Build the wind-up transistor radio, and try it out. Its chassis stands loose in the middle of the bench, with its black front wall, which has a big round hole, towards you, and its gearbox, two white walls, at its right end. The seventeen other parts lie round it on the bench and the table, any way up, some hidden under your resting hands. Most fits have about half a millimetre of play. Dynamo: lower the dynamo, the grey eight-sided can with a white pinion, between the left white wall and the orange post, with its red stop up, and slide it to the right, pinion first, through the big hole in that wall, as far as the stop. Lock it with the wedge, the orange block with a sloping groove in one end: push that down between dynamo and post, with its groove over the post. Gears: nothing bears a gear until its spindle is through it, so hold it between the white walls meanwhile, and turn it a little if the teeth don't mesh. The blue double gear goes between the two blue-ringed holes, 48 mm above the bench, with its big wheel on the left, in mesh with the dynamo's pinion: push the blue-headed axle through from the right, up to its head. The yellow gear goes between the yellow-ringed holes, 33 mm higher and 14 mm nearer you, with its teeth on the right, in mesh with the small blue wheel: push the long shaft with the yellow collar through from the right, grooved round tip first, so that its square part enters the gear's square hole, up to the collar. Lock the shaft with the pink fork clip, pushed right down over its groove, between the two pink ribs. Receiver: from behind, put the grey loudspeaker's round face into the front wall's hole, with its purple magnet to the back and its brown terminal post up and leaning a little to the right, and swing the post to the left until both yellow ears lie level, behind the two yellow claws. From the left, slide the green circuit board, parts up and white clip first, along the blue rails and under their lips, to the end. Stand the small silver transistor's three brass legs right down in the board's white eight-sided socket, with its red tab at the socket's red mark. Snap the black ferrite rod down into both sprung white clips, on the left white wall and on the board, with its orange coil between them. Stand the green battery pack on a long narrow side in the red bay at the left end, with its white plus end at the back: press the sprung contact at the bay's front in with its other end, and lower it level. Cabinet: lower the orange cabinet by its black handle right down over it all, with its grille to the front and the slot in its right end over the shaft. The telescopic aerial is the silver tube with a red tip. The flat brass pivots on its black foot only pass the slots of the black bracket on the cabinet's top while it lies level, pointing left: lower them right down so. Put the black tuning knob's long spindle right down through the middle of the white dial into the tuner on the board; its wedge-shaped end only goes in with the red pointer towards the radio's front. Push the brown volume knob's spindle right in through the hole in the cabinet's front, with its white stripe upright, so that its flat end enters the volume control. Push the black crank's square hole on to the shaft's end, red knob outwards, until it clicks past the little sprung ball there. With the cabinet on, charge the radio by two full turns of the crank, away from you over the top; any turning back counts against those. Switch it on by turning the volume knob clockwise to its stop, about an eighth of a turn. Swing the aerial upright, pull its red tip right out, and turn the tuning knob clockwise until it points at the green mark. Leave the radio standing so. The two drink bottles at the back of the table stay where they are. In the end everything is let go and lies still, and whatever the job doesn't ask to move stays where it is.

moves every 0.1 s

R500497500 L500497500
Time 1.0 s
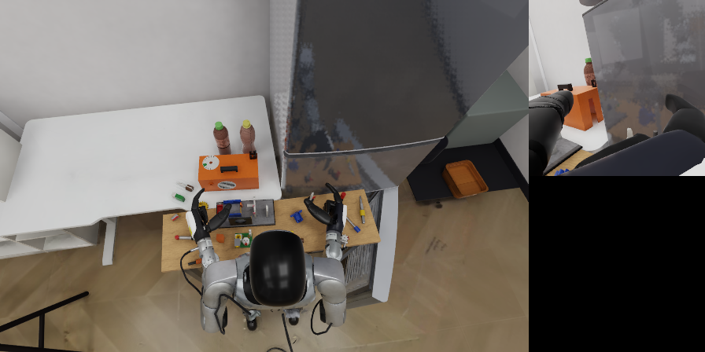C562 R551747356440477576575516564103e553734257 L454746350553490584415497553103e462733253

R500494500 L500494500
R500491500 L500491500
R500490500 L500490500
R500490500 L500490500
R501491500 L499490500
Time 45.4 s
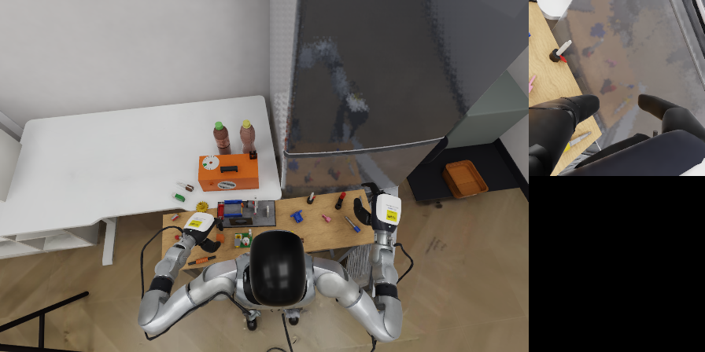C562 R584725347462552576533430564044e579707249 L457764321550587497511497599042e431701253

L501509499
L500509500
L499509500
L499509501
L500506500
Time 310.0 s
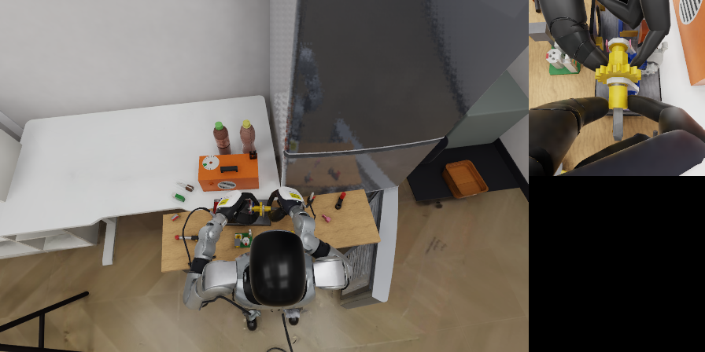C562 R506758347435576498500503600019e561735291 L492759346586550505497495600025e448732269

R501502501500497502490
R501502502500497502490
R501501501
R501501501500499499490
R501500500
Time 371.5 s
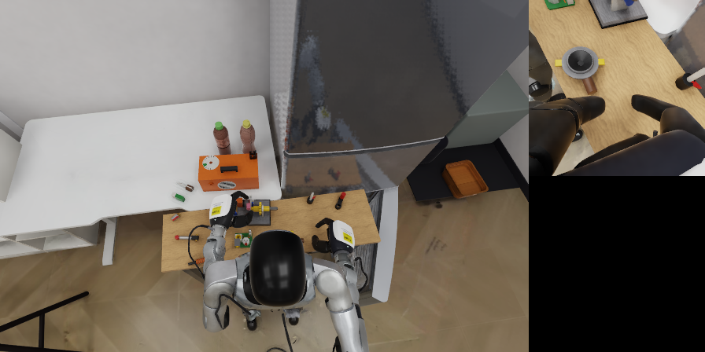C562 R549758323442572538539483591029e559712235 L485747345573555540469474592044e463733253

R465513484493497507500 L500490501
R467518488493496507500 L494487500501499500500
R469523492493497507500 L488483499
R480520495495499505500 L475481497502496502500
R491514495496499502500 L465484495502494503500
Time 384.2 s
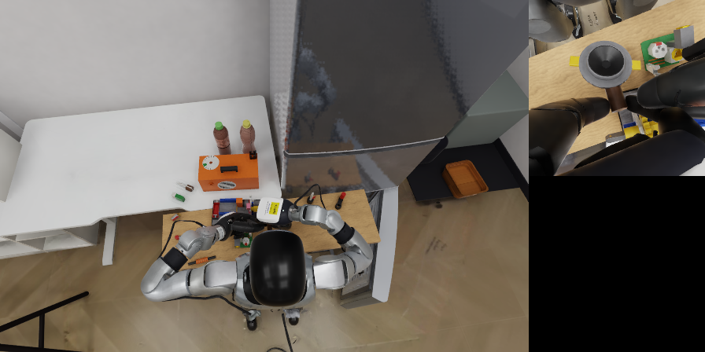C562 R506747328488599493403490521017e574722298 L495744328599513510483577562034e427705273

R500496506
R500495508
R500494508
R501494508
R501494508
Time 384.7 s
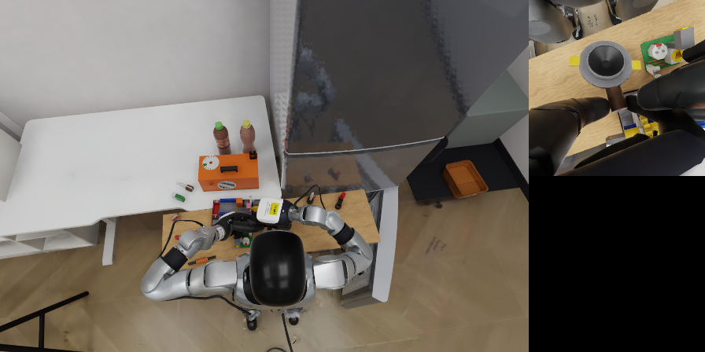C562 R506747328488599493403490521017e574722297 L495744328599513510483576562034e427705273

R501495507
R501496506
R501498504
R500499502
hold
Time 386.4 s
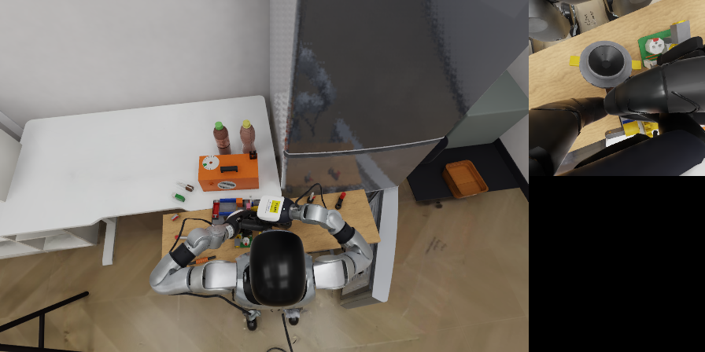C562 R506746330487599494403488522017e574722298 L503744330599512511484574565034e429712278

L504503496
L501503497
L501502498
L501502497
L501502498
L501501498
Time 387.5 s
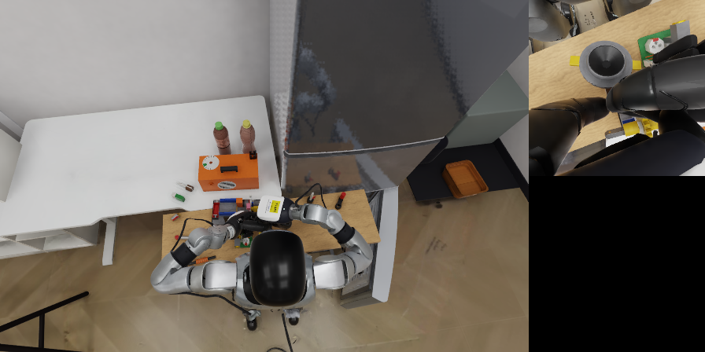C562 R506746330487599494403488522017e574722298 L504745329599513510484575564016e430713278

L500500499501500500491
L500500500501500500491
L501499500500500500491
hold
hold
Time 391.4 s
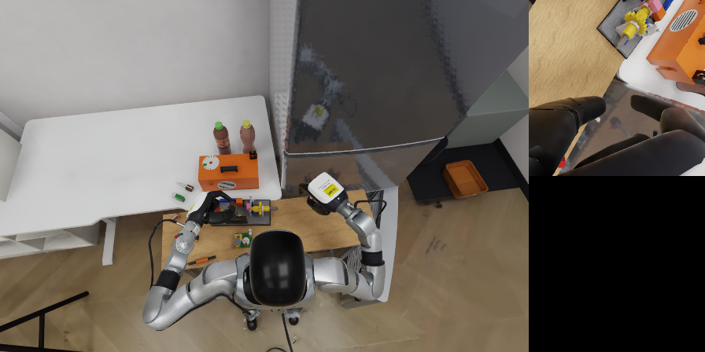C562 R538727346456586524442452566027e579723274 L471734341591530529469504595016e431707256

R534497509504514509500 L511506511515500508491
R528498507503511507500 L510505508513500507491
R530497506504512507500 L507510503509500506491
R534497506504514508500 L504513501507500505491
R528498504503511507500 L503510502506500503491
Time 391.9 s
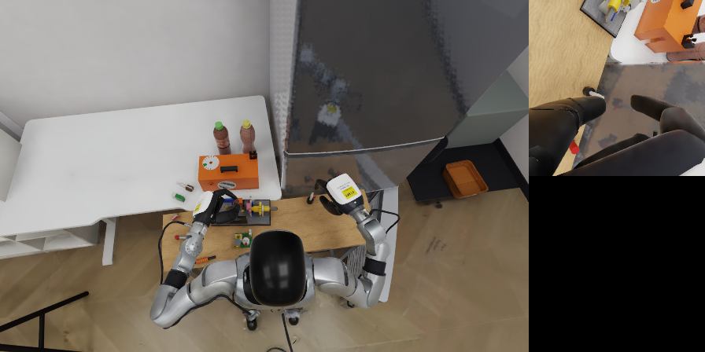C562 R551726349451579537462442572028e576726269 L475737344589531534469488594016e433712257

R530498504503512507500 L501506500503501503491
R534498502504514509500
R527499501503511507500
R529498500503512507500
R532498499504513508500
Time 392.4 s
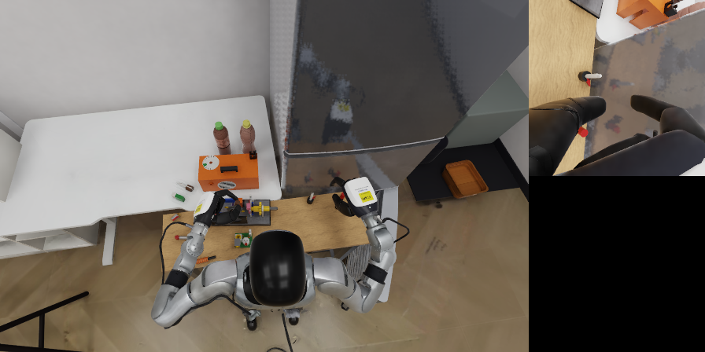C562 R563725350450571550483436575028e572728265 L475738344589532533470486594016e434713257

R539498497505517511500
R537498497505517510500
R525499497503512507500
R521499496502511506500
R519500496502510506500
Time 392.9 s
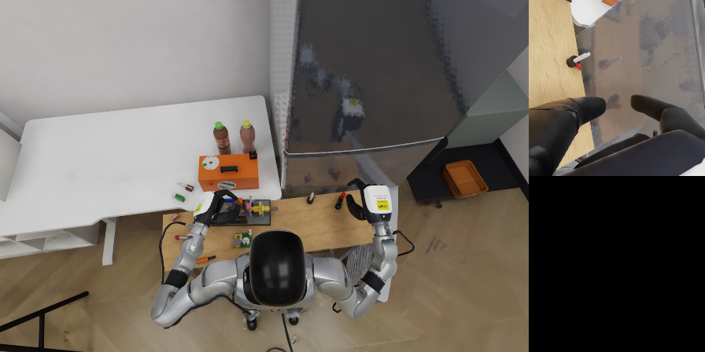C562 R576725349453561564509431572028e568730262 L475738344588533533470485594016e434713257

R518500495502510506500
R512498496502507504500
R509499496502507504500
R507499497502508504500
R506499496502509505500
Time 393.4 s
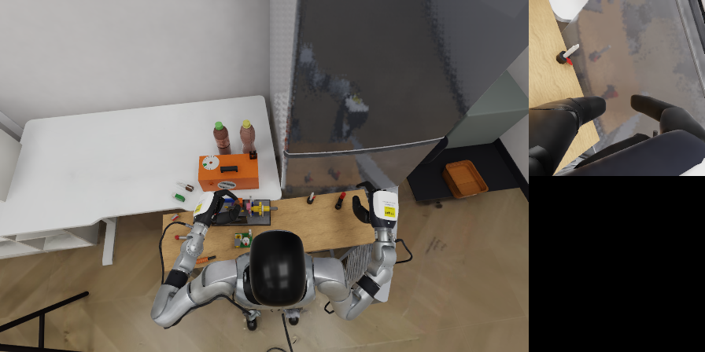C562 R582725348458554573525430567028e563732261 L475738344588533533470485594016e434713257

R505499497502508504500
R505499498501505502500
R505500500500503501500
R502500501
hold
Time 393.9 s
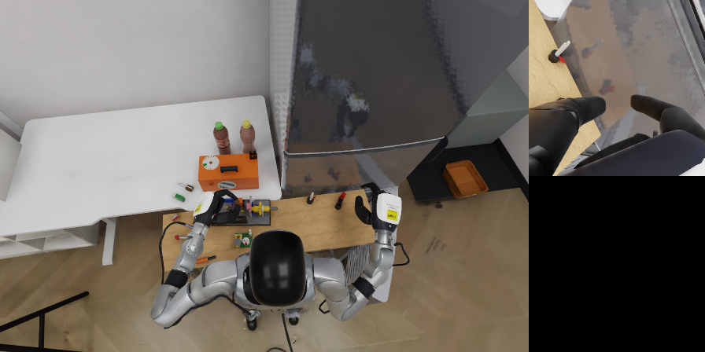C562 R584725348461551577533430564028e560734260 L475738344588533533470485594016e434713257

R498501500
R497501500
R497501500
R497501500
R497501501
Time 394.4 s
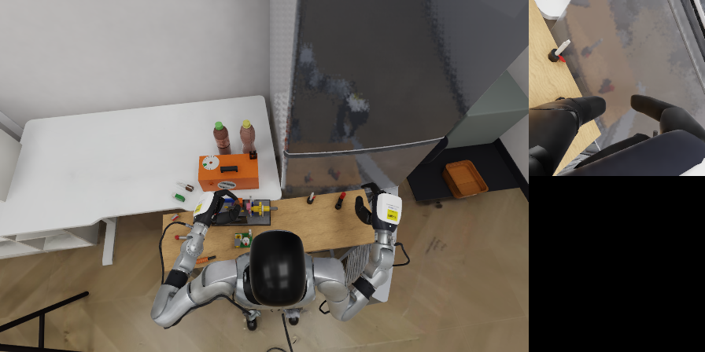C562 R585725348461552576533430564028e560733260 L475738344588533533470485594016e434713257

R497500501
hold
hold
hold
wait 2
L501506499500499499491
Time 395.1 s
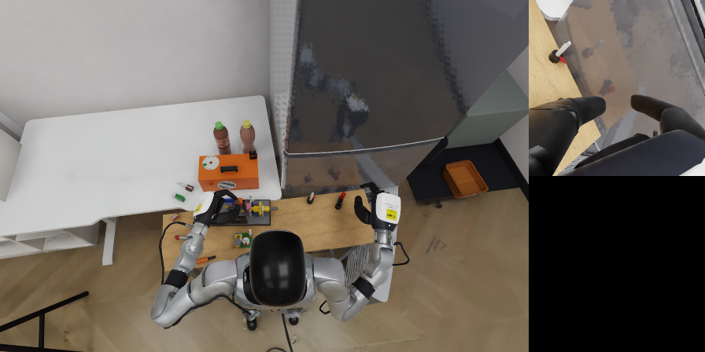C562 R584725348461552576533430564028e560733260 L475738344588533534470485594016e434713257

L501513499
L501521498
L502525498
L502524498
L503521497
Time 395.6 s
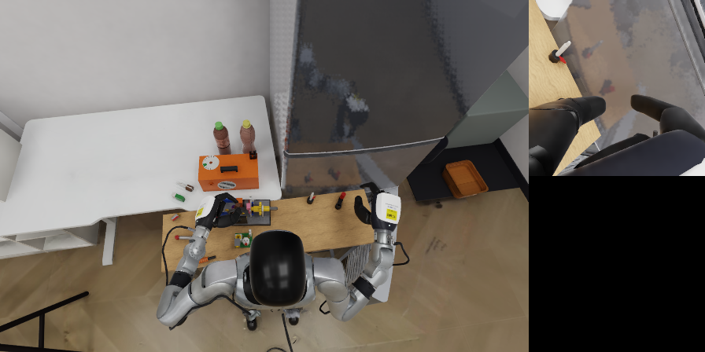C562 R584725348461552576533430564028e560733260 L475746344588532535468485594016e436717258

L502517497
L503513497
L503511498
L503510498
L503507499
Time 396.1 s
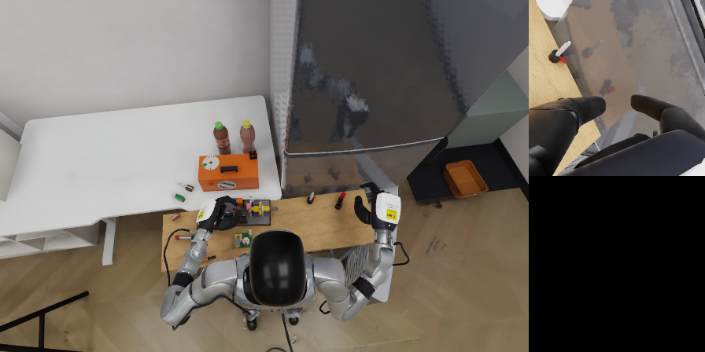C562 R584725348461552576533430564028e560733260 L475751343588533535468485594016e437719258

L502507498
L501507498
L501506498
L502504499
L503502499
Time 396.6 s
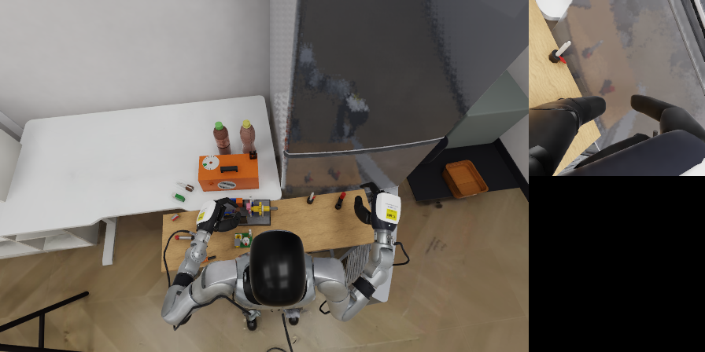C562 R584725348461552576533430564028e560733260 L474753343588533534469485594016e438720258

L503501500
L503501499
L503501499
L502500499
hold
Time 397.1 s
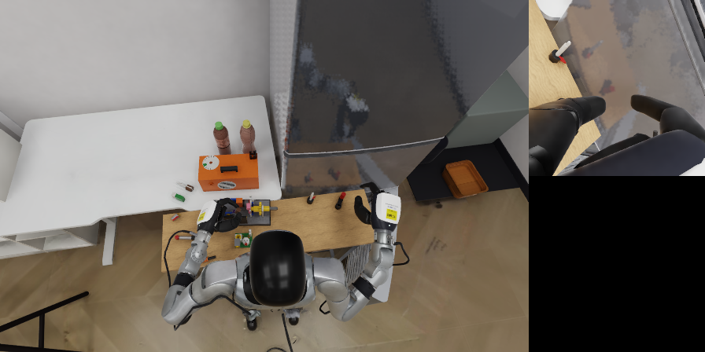C562 R584725348461552576533430564028e560733260 L475754343588533534469485594016e438720258

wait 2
L501500499
L501499498500500499491
L501499496
L501499495
L500499495
L501498496
L501498497
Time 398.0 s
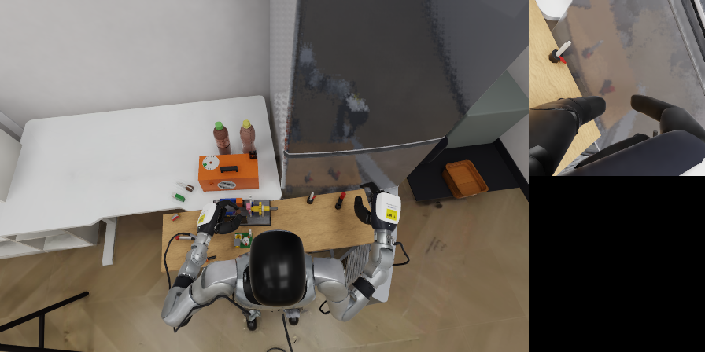C562 R584725348461552576533430564028e560733260 L475754341588532534468486594016e438720257

L501498498
L501498499
L501498499
L501498499
L501498499
L501498500
hold
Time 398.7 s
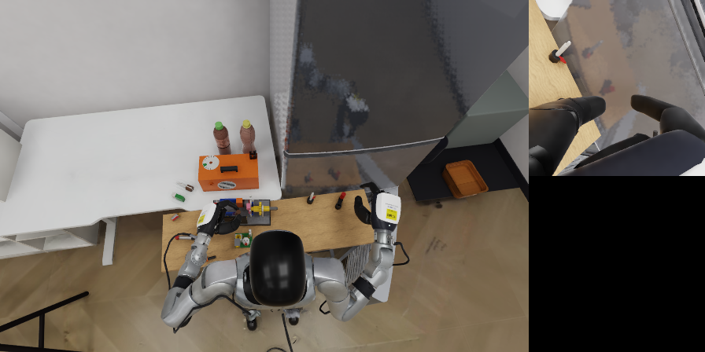C562 R584725348461552576533430564028e560733260 L475754341588532534469486594016e438720257

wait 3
L498498500500501494491
L496498500500500488491
L493498499500500483491
L492498499500499481491
L492499499500500482491
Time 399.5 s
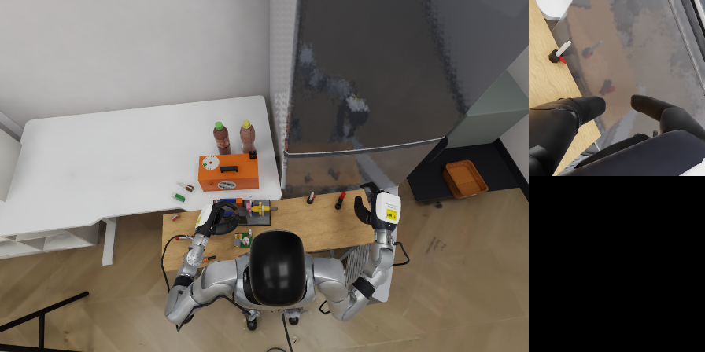C562 R584725348461552576533430564028e560733260 L473754341593517534467491594016e440723259

L492499499499500482491
L493500499499500482491
L492501499499500482491
L493501498499500482491
L493502498499500483491
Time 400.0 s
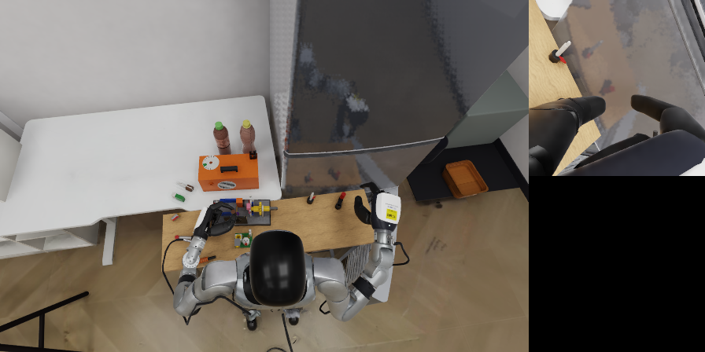C562 R584725348461552576533430564028e560733260 L470754341594493534466500594016e443728265

L493503498499500484491
L494504498499501485491
L494503498499501488491
L494503499499500491491
L494501500500499495491
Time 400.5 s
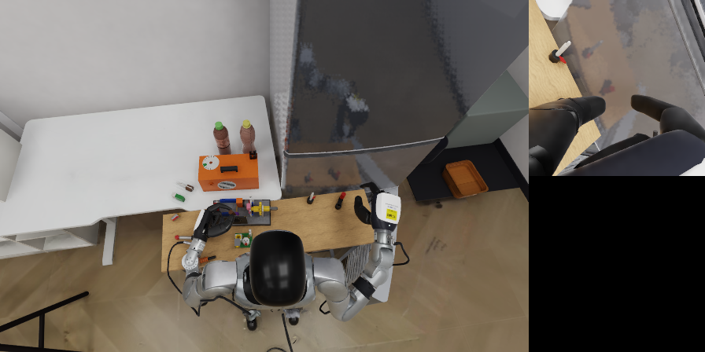C562 R584725348461552576533430564028e560733260 L468754340591476533467506594016e448732270

L494499501501498498491
L496498501
L497498501
L497498501
L498498502
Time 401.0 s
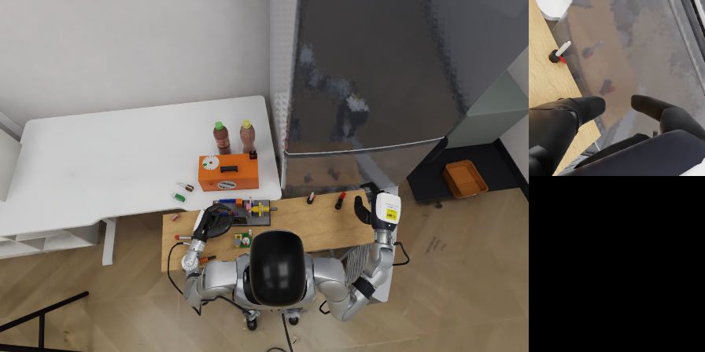C562 R584725348461552576533430564028e560733260 L467754340591475533467506594016e449733271

L498499502
L498499502
L498499502
L498499502
L498501501500499499538
L499502500500500499538
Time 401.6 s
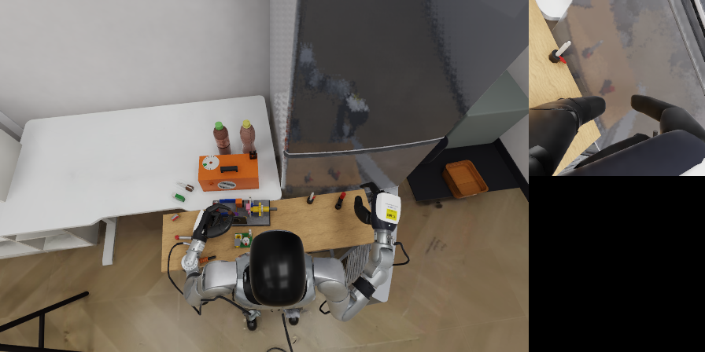C562 R584725348461552576533430564028e560733260 L466753341590474534466504594027e449733271

L500502500500500500526
L504509497496502500508
L505509495495502500505
L505506495495502500500
L506505495495503500500
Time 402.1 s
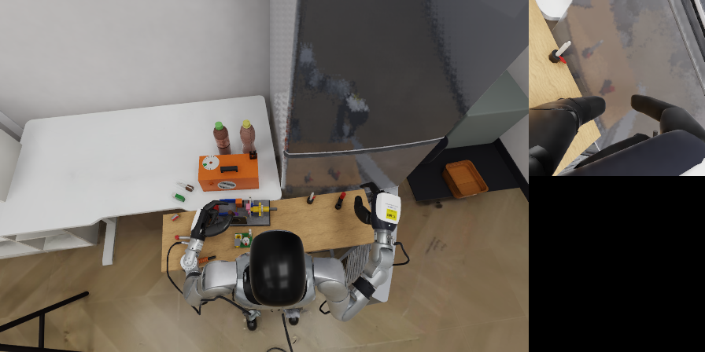C562 R584725348461552576533430564028e560733260 L465751341590473535464501593040e448732271

L507504496495503500500
L507504496496503500500
L507503495495503500500
L506503496495503500500
L506503496495503500500
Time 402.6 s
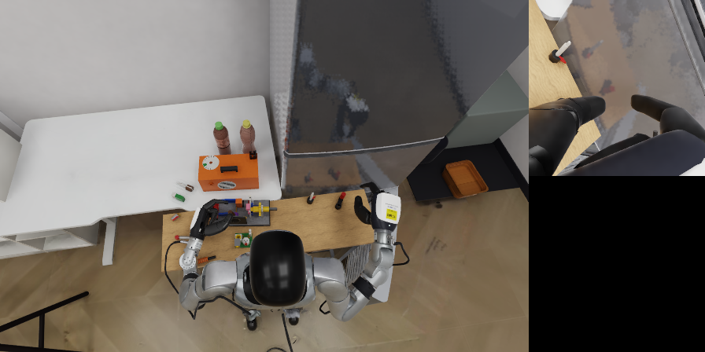C562 R584725348461552576533430564029e560733260 L465748341590473535464501593040e446730268

L506503496496502500500
L505503496495502500500
L505502496495502500500
L506501496495503500500
L506502496496503501500
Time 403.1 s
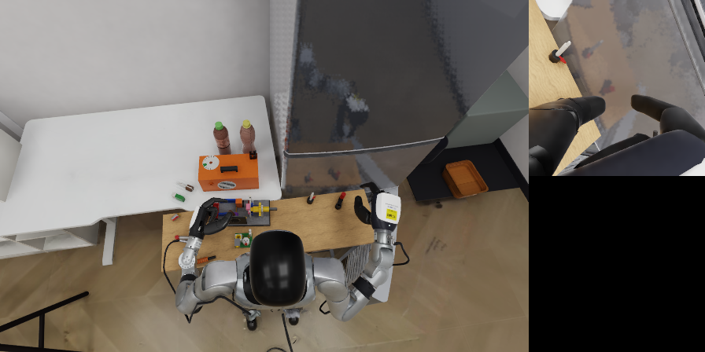C562 R584725348461552576533430564029e560733260 L465744341590473535464501593040e444728265

L505502496496502501500
L504503496495502503500
L504503496495502505500
L504502493495503512500
L504502489495504517500
